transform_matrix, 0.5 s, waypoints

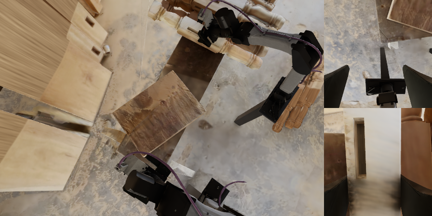R 476 -304 124, 76 8 -64, 16 -98 7, 67. L 275 358 321, 48 0 -88, 0 -100 0, 87. Camera 271 290 1239, 12 -17 -98, -80 -60 0
right matrix: 0.629 0.160 0.761 0.476 0.153 -0.985 0.081 -0.304 0.762 0.065 -0.644 0.124; gripper: 0.067
left matrix: 0.877 0.001 0.480 0.275 -0.002 -1.000 0.005 0.358 0.480 -0.005 -0.877 0.321; gripper: 0.087

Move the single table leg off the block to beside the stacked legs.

right matrix: 0.667 0.226 0.709 0.474 0.160 -0.974 0.161 -0.295 0.727 0.006 -0.686 0.061; gripper: 0.026
left matrix: 0.877 0.001 0.481 0.275 -0.002 -1.000 0.005 0.358 0.481 -0.005 -0.877 0.321
